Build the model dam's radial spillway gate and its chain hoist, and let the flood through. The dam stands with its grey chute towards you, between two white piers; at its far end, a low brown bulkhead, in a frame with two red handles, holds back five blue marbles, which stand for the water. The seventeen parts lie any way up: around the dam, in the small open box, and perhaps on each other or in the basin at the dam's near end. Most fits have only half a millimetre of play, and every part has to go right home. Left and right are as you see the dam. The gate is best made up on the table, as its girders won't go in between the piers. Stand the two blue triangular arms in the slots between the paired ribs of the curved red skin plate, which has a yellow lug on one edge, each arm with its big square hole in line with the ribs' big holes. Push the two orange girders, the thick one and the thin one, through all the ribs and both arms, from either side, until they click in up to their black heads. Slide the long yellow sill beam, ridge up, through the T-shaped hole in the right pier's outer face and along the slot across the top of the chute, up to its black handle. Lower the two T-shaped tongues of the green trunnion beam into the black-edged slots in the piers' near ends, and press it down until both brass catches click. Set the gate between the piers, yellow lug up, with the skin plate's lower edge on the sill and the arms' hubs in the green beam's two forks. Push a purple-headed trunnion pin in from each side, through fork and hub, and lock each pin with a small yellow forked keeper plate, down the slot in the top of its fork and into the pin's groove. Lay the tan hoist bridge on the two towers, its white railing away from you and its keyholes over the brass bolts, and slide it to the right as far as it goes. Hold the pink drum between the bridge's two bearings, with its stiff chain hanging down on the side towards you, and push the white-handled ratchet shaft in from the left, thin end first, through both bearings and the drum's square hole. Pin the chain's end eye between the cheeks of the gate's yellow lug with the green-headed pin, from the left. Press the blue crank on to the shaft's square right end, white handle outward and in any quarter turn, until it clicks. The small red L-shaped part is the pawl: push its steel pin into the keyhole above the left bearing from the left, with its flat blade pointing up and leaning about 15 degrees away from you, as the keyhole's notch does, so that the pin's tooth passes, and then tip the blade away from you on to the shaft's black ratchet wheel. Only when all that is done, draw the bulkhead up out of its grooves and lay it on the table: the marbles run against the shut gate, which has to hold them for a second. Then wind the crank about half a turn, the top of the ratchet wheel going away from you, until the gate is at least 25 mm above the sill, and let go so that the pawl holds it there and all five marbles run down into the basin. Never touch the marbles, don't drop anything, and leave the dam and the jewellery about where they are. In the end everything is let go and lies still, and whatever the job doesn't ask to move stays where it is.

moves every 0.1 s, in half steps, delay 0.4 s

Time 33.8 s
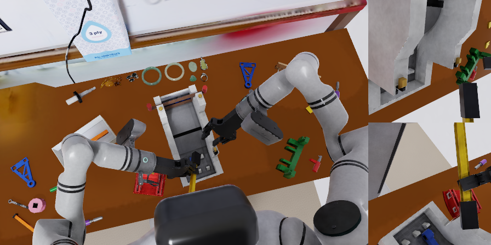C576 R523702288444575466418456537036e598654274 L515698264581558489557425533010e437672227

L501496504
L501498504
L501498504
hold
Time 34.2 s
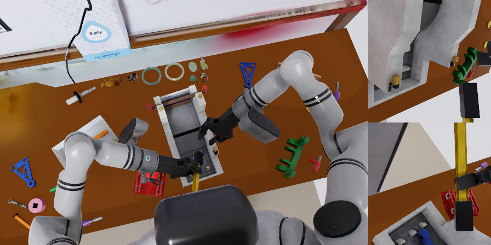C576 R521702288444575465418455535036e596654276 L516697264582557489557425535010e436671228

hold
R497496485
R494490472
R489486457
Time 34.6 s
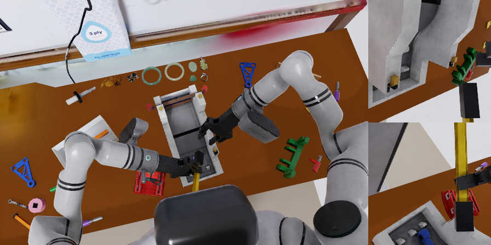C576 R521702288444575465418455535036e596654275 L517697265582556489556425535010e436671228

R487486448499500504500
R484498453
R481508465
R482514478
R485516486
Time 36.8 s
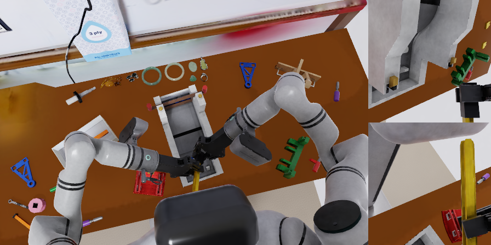C576 R516703275443575466419454535022e597660269 L517697265582556489556425535019e435671228

L471480504
L469484518517510506500
L475494529533522509500e471468537
R517502508499504496490 L488502534539528511500e480468543
R531502517498508491490 L498510536540528513500
R551502530497514487490 L505512532534524512500
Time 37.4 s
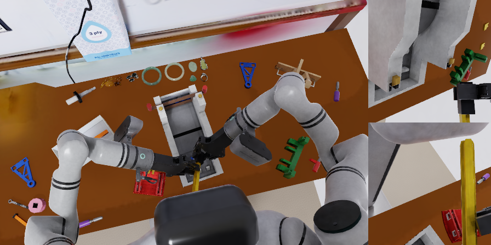C576 R516703275443575466419454535022e597660269 L513694266582557490557424532020e433669229

R563504539498516483490 L505512526528522510500
R579508548497520477490 L502508519521518507500
R588508554497524475490 L503506515515514505500
R592510557499528475490 L500506508507506504500
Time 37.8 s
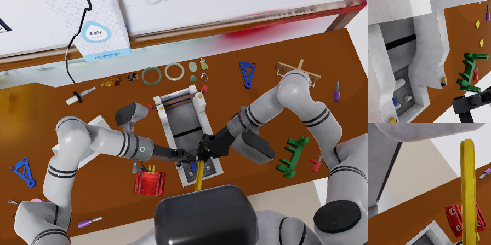C576 R520703277445576467418458539022e599658269 L511695273575565492566425500020e431664237

R593514560500530473490
R595518562498530471490
R592518563501532469490
R586526564503536468490
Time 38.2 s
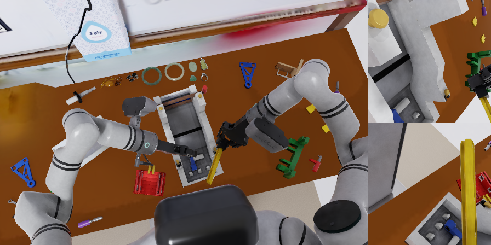C576 R536705287453584473419471552022e605653271 L512696277571570493568429482020e432662241

R581534567503538466490
R561544567508540465490
R542550562510542465490
R515552551508536471490
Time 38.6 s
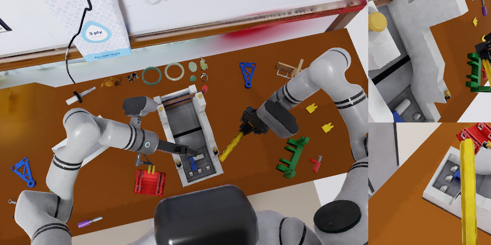C576 R554709299466592482429488570022e609647272 L512697277571570493568429481020e432662241

R501552543510530475490
R483546529508522481490e452530512
R475540519507516487490e453530510 Le491494502
R471524504504508493490 Le491494502
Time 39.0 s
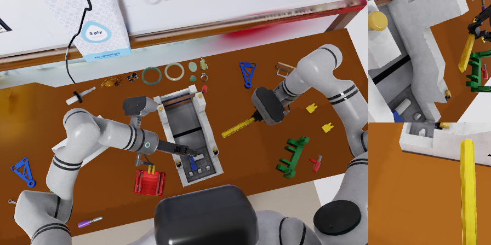C576 R566718312487599493452500588022e606646275 L512697277571570493568429481020e431662241

R472510498
R482502498
R494500501
hold
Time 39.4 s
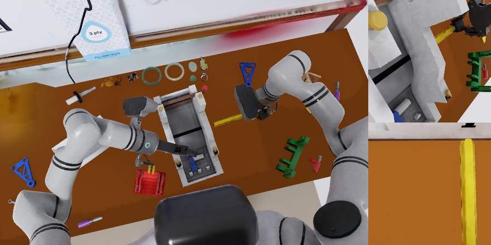C576 R564727317499600499467500594022e598651277 L511697277571570493568429481020e431661241

hold
hold
hold
R498498500
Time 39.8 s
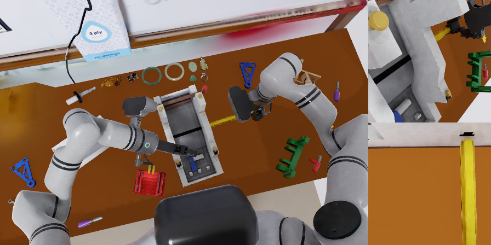C576 R561728317499600500467500594022e596652278 L511697277571570493568429481020e431661241

R497498497
R494498499
R494500499
R492500498
R493500496
R493500496
R493500496
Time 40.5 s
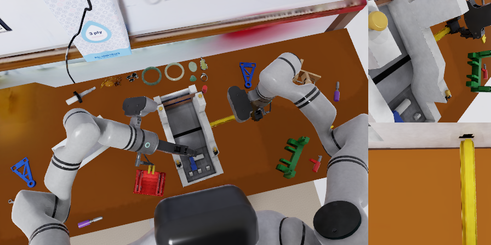C576 R561728316500600500467500594022e595652278 L511697277571570493568429481020e430661241

R492500498
R492500498
R494500499
R494500499
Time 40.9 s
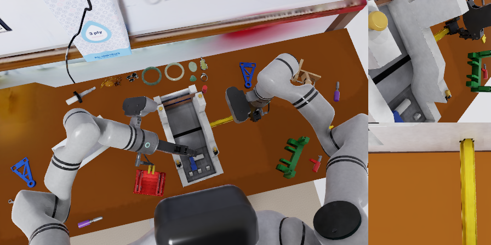C576 R559728316500600500467500595022e595652278 L511697277571570493568429481020e430661241

R494500499
hold
hold
hold
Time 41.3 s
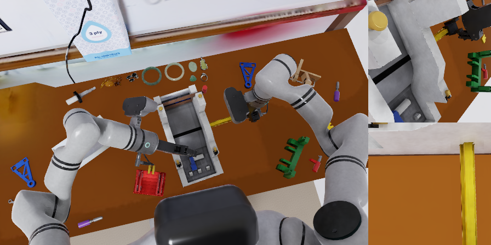C576 R558728316500600500467500595022e594653278 L511697277571570493568429481020e430661241

hold
R496500499
R494502499
R491502496
R489500495
R487500495
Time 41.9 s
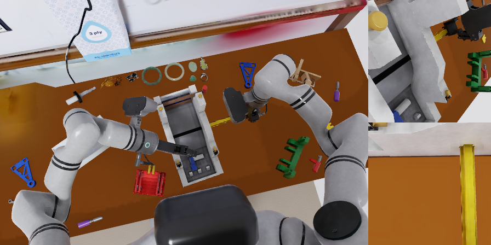C576 R558728316500600500467500595022e594653278 L511697277571570493568429481020e430661241

R487500495
R490500498
R492500498
R491502496
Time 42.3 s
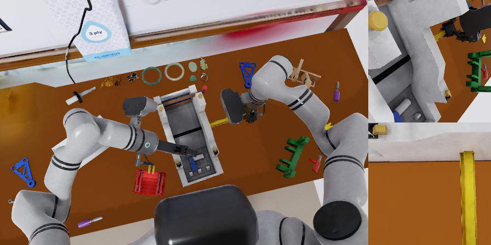C576 R556728315500600500467500595022e593653278 L511697277571570493568429481020e430661241

R491502496
R496500499
hold
hold
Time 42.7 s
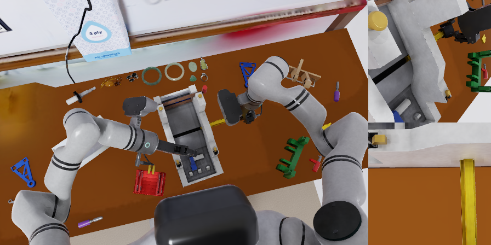C576 R554728314500600500467500595022e592653279 L511697277571570493568429481020e430661241

hold
R495500497
R487500495
R481500494
R483500494
R483500494
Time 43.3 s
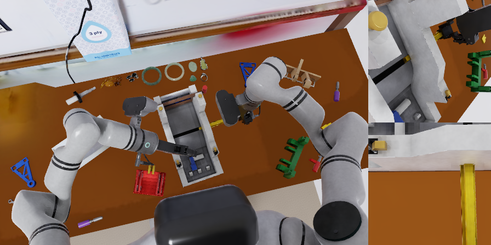C576 R553728314500600500467500595022e591654279 L511697277571570493568429481020e430661241

R481502494
R479500493
R479500493
R477500493
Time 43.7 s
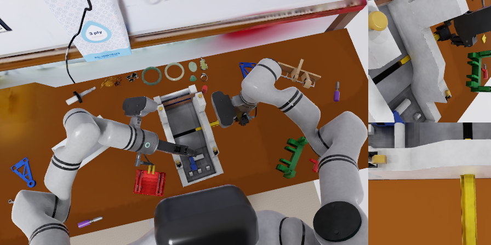C576 R550728313500600500467500595022e589654279 L511697277571570493568429481020e430661241

R477500493
R477500493
R477500493
R477500493
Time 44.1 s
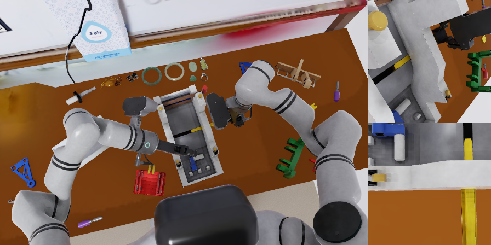C576 R546728311500600500468500595022e586655280 L511697277571570493568429481020e430661241

R477500491
R477500491
R477500493
R477500493
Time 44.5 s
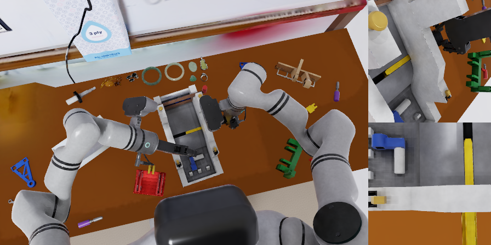C576 R541728310500600500467500595022e583655280 L511697277571570493568429481020e430661241

R479500491
R487500495
R489500495
R487500495
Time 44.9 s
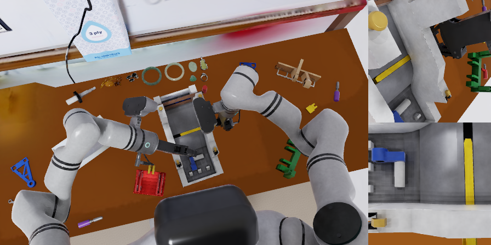C576 R537728308500600500467500595022e580656281 L511697277571570493568429481020e430661241

R483500494
R487500495
R491500496
R492500498
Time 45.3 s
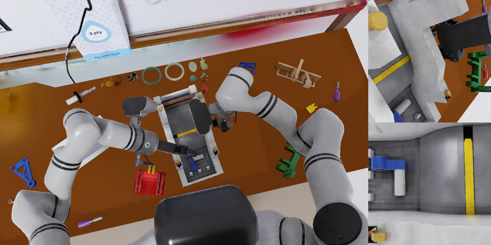C576 R534728308500600500467500595022e578656281 L511697277571570493568429481020e430661241

R492500498
R491500496
R491500496
R491500496
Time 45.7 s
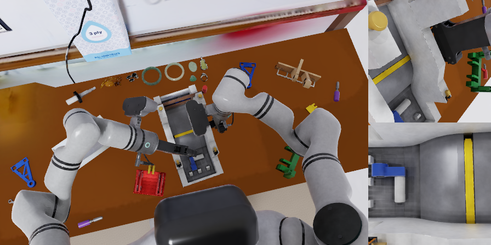C576 R532728307500600500467500595022e577656281 L511697277571570493568429481020e430661241

R494500499
R496500499
R496500499
R496500499
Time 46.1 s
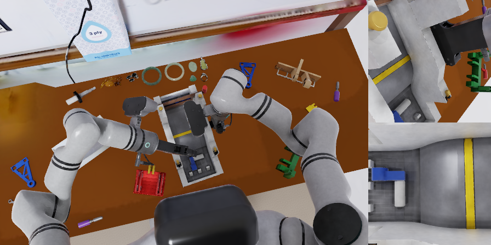C576 R531728306500600500467500595022e576656281 L511697277571570493568429481020e430661241

R496500499
R496500499
R496500499
R496500499
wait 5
R496500499500500502514
R496500499500500502509
R498500498500502500507
R512500503
R510500502
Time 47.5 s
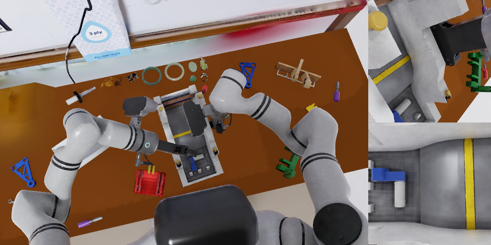C576 R531728306500600500467500595023e575656281 L511697277571570493568429481020e430661241

R506500501
R506500501
R504500501
hold
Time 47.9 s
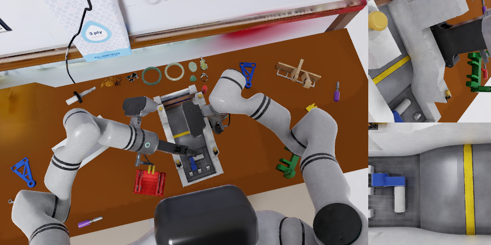C576 R530728306499600500468500595031e575656281 L511697277571570493568429481020e430661241

hold
hold
R502482500 L484500497
R502464500 L467500493
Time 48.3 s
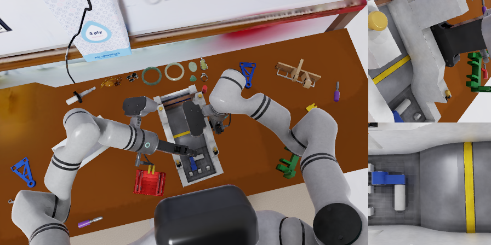C576 R530728306499600500468500595031e575656281 L511697277571570493568429481020e430661241

R507452485497520503500 L445500488
R515450469493540505500 L436500486
R527454453487556505494 L432502485
R533456444485568505494 L434502483
R532460431479576502500e536506487 L444502486
R523464423475580503500e534506487 L453502490
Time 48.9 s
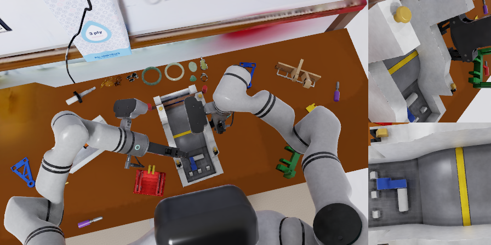C576 R532721304499600499479501598031e577655282 L504696275571570493568429480020e426661238

R505480423474580498500 L463500492
R486500417473582494500 L469500493
R455522414472570496500 L482500496
R442538422475560494500 L492502498
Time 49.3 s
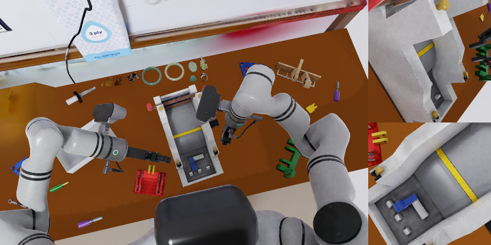C576 R537711292492599488533514593025e581658279 L492696273571570493568429480020e420659232

R434544436479548495500e481524473
R436544447482536496500e491514484
R450538466488524497500
R453534473490516498500
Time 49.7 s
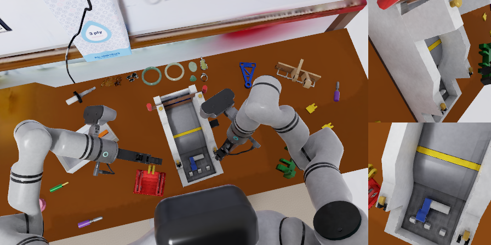C576 R535712278487597477576524561025e580663273 L487696272571570493568430481020e418659230

R462526479492514498500
R469520483496510499500e502494509
R484510490e511490515
hold
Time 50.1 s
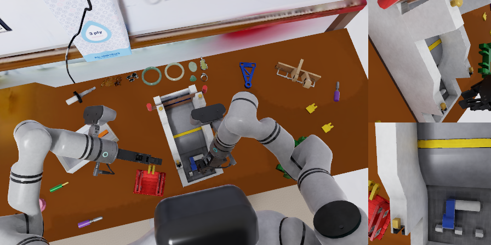C576 R523722267484594469591526532025e576668268 L487697271571570493568429481020e418659230

hold
hold
hold
hold
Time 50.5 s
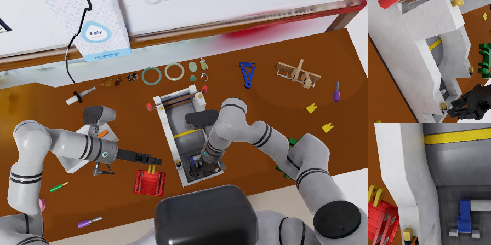C576 R518725264483593468593526525025e575668268 L487697271571570493568429481020e418659230

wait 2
R495502505509500498500
R494504511519500496500
R489504514534498495500
R485506519543498493500e489486520
R484506519543496491500e481480529
R488506528543496491500
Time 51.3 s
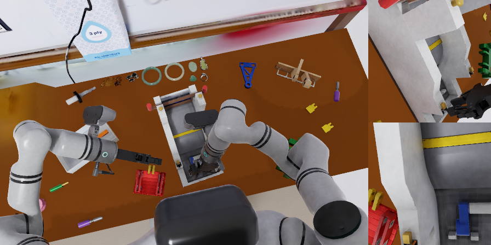C576 R518725265484595472594523526025e575668269 L487697271571570493568429481020e418659230

R487520522532498493500
R487532513523496497500e482492508
R490534508511498498500e497488516
R495530511
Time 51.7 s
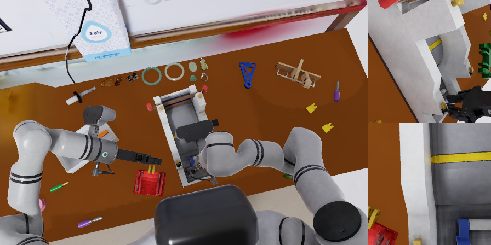C576 R516727269490600501595509531025e572666271 L487697271571570493568429481020e418659230

R499520506
R502512502
R500506500502500500475e502490511
R502502500502500500475e501490513
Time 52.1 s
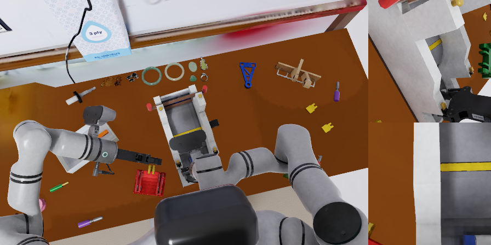C576 R513733271493599514594502533025e568665273 L487697271571570493568429481020e418659230

R500498502500498500485
R500500500500498500485
R500500500500500500485
hold
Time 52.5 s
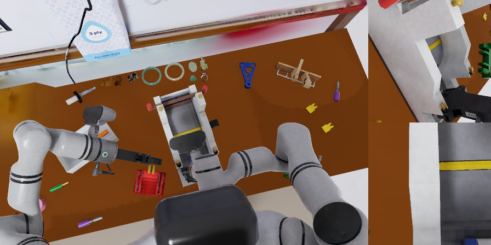C576 R513735272493599514595502532016e569664273 L487697271571570493568429481020e418659230

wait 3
R500484500
R500468500
R498458500
R500452500
R503446503500502500490e484466533
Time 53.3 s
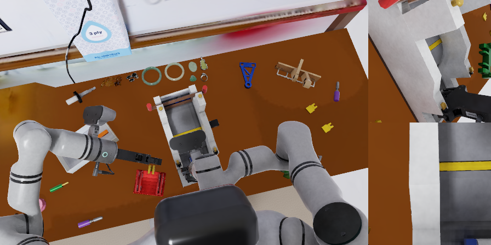C576 R514735272493599514595502532016e569663274 L487697271571570493568429481020e418659230

R507442506500504500490e486456538
R511452515500506498490
R513468513500510498490
R515478514500512500490
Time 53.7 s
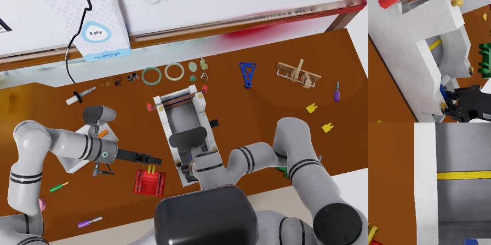C576 R514726272493599514595503531016e566661277 L487697271571570493568429481020e418659230

R515480514498514500490e510464527
R517484516498516500490e513460532
R515484524500514500490
R518486522500518500490
